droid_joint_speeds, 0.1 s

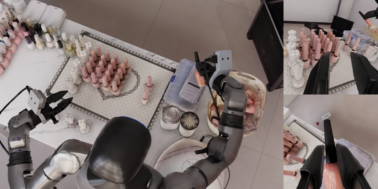R joints -73 -39 15 31 48 62 34, 421 -72 164, 52 72 -46, 59 -69 -41, 16. L joints 34 30 53 -24 -56 21 -60, 170 263 162, 86 -50 -9, -47 -86 21, 26. Camera -163 -116 1320, 34 14 -93, 38 -93 0

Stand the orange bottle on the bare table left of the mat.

[0.09, 0.13, 0.37, -0.62, -0.26, -0.57, 0.21, 1.00, -0.92, 0.18, -0.62, 0.15, -0.28, 0.27, 0.40, 0.69]
